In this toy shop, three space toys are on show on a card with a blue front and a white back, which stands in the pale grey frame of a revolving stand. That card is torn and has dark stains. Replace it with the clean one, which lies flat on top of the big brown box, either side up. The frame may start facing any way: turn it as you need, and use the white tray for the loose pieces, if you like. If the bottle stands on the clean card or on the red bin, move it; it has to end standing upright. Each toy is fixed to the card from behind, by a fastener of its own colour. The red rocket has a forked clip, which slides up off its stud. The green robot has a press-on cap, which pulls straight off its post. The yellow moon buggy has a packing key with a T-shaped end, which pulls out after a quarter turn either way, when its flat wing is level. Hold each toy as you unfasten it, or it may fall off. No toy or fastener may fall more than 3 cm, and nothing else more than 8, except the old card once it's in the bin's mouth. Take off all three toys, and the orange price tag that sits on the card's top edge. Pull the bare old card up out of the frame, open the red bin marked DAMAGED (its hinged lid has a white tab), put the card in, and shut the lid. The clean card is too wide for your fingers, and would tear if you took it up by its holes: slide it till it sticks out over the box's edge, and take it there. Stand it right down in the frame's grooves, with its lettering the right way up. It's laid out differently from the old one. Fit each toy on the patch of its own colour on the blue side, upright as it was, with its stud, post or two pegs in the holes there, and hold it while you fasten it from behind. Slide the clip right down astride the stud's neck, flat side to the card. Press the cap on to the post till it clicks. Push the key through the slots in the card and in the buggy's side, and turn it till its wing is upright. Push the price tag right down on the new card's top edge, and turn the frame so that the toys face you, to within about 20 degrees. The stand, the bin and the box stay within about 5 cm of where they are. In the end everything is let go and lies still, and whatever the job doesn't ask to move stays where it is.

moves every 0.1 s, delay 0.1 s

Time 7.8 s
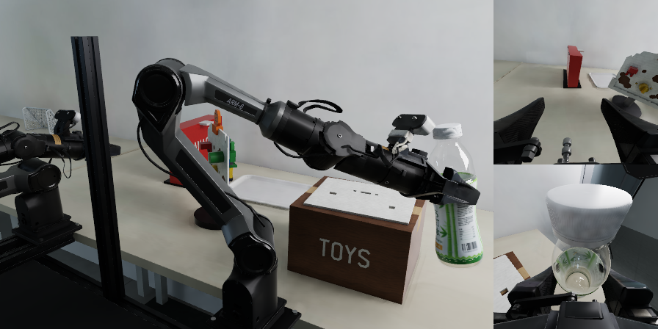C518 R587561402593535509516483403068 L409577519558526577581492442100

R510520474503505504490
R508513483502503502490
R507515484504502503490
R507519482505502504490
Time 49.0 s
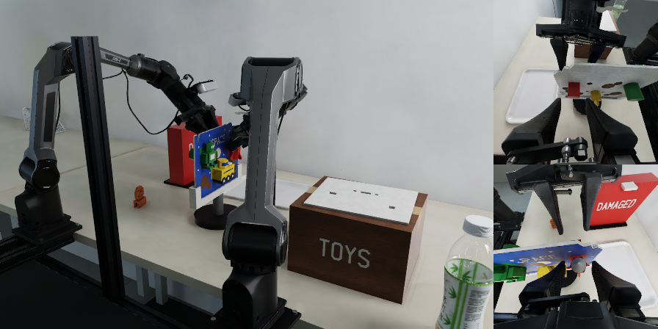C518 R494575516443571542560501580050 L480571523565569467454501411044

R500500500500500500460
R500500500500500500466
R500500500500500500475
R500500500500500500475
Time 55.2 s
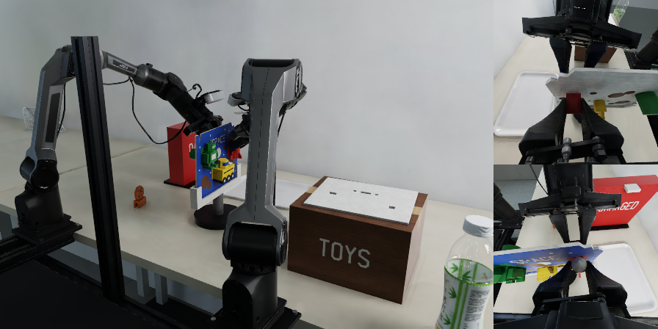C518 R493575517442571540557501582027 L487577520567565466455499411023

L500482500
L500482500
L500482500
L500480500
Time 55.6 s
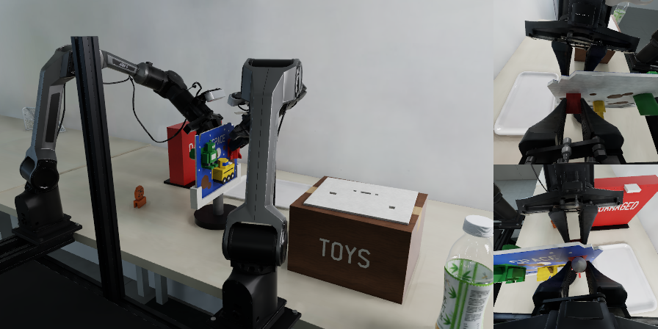C518 R493575517442571540557501582027 L487575520567566466456498410023

L500480500
L500479500
L500479500
L500480500
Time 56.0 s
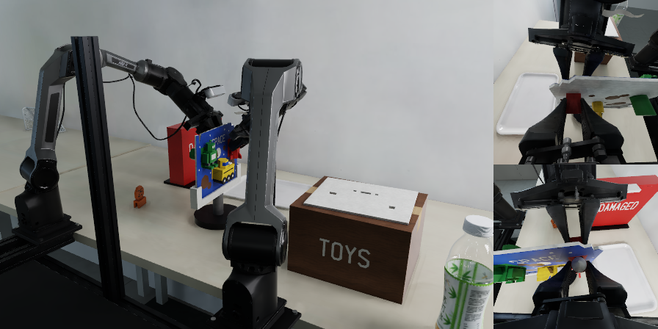C518 R493575517442571540557501582027 L487573520567566465456498410023

L498482501
L496485501
L496486501
L497488500
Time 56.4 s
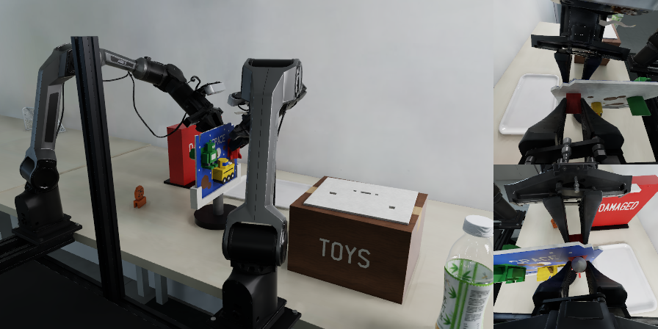C518 R493575517442571540557501582027 L487571520567565466455499411023

L498489501
L498489501
L498489501
L498490501
L498491501
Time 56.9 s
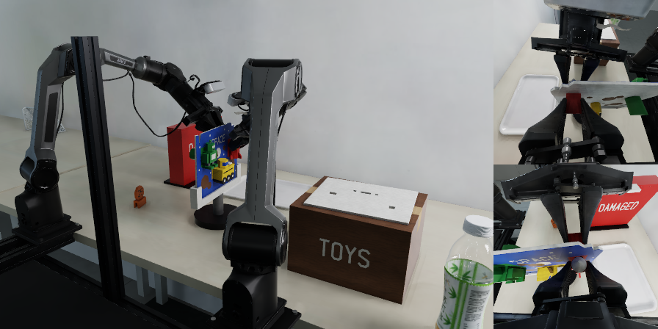C518 R493575517442571540557501582027 L486570520567565465455499411023

L499495501
L500498500
hold
hold
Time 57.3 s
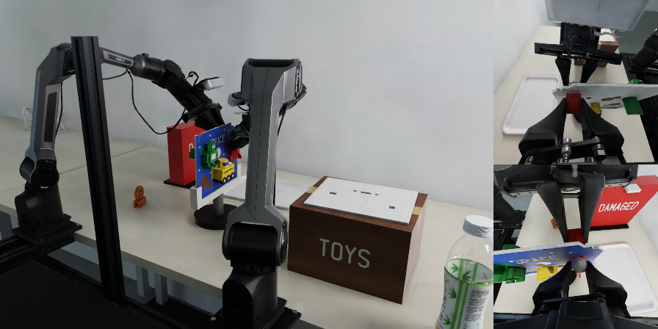C518 R493575517442571540557500582027 L486568520568565465455500411023

hold
R501499500501500503490 L497500501
R501499500502500505490 L495500503
R501499500502500505490 L495500503
R501499500501500504490 L494501503
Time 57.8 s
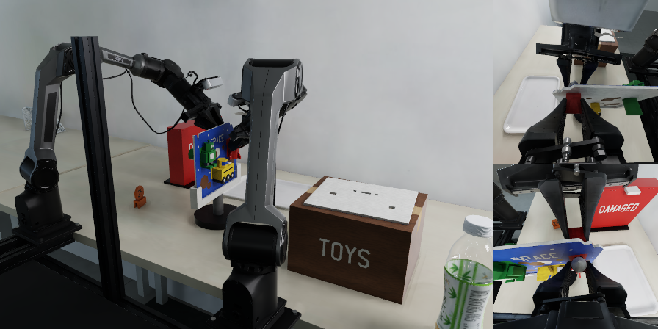C518 R493575517440569541557500582027 L486568521568565466455500411023

L493502502
L492503502
R501499500 L494504501
R502499499 L496505499
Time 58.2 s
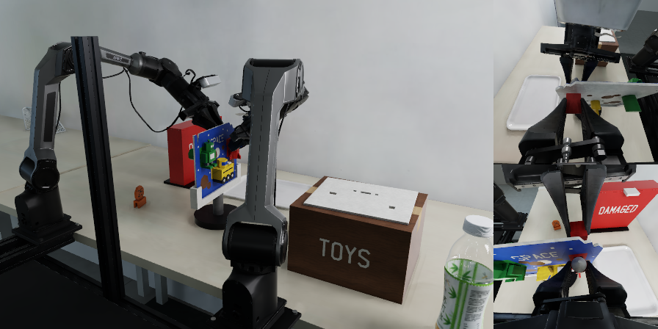C518 R493575516439568541557501582027 L484567522569564466456500410023

R503499498 L497505498
R503499497 L497505498
R504499498 L497505498
R504499499 L498504498
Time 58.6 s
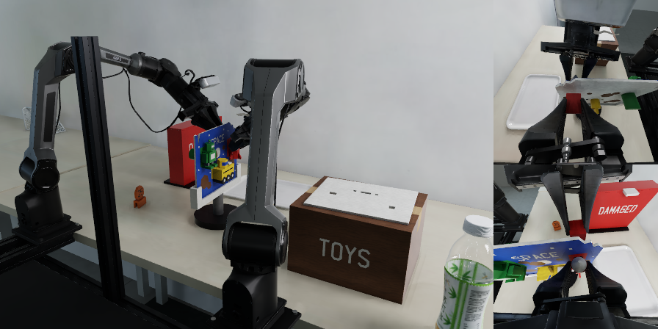C518 R493575516438567541557501582027 L483567522568564466456500410023

R504499498 L499502499
R504499497
R505499498
R506499498
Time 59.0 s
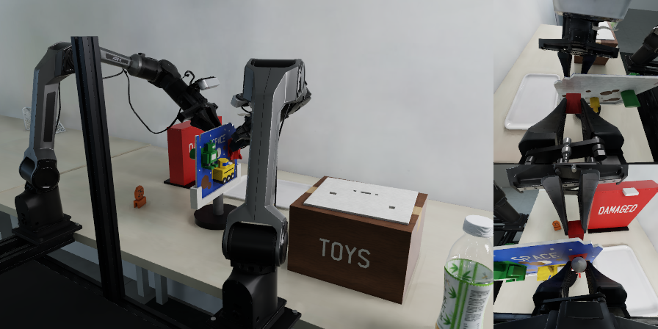C518 R494575516438567541557502582027 L483568522568565466455500411023

R506499497
R506499497
R505498497
R504498498
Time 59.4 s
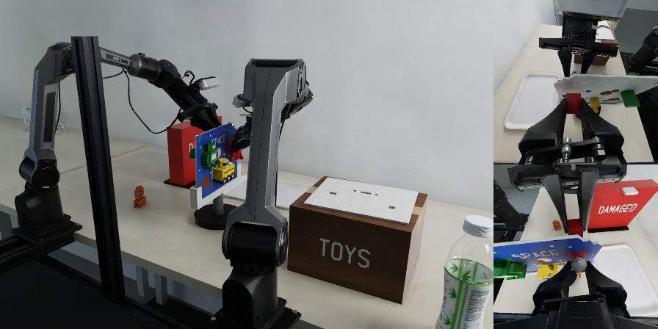C518 R494575516438567541557502582027 L483568522568565466455500411023

R504498498
R503498498
R503498498
R503498498
R502498499
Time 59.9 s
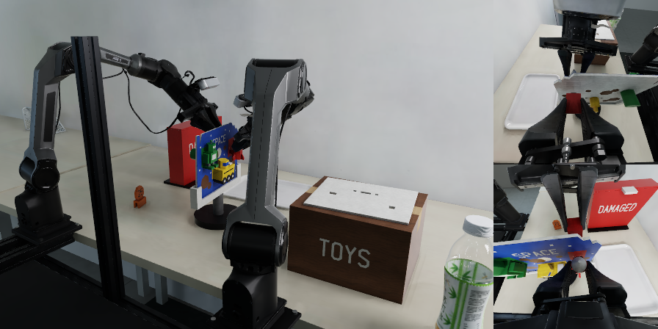C518 R495575515438567541557502582027 L483568522568565466455500411023

R501498499
hold
hold
hold
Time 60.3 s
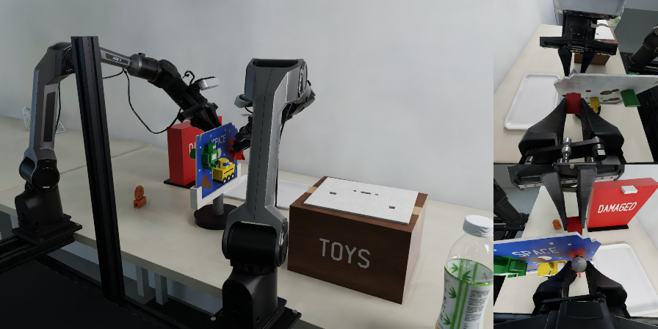C518 R496575515438567541557502582027 L483568522568565466455500411023

hold
hold
R501499500 L497502501507501504490
R503499499 L495504503513502508490
R505499498 L488508508518501512490
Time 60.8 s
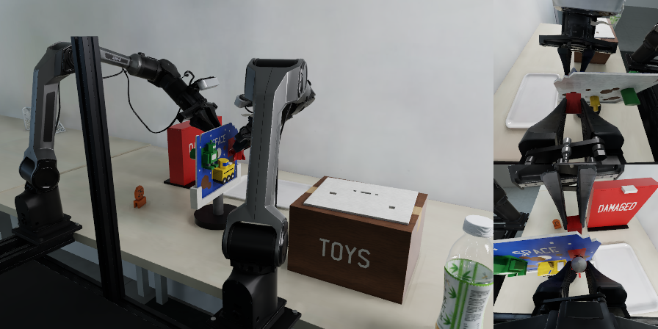C518 R496575515438567541557502582027 L482569522566567467454501411023

R506499497 L485509511520500514490
R506499497 L478512516519497515490
R506499498 L473515519519495516490
R509501502499505498490 L468518520517494515490
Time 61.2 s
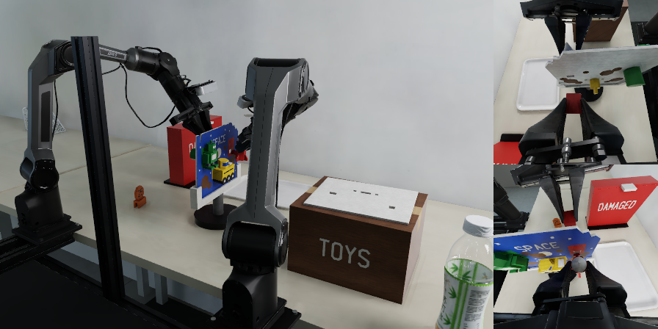C518 R498575514438567541557503582027 L475572524553582480451510413023

R512503506497511497490 L465521519514494515490
R512503508496512497490 L471518517511495512490
R517505517497515497490 L472516517510495512490
R520508524498515496490 L470516519510494512490
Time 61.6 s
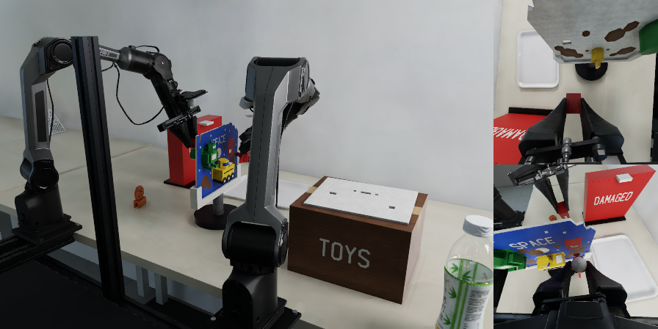C518 R501576513443571542563505577027 L463578529538592494452514413023

R521508529499516496490 L468517519510494512490
R523511534500515497490 L466517520510494512490
R524513537500515497490 L464517521510494512490
R524514539500514497490 L464517522509494511490
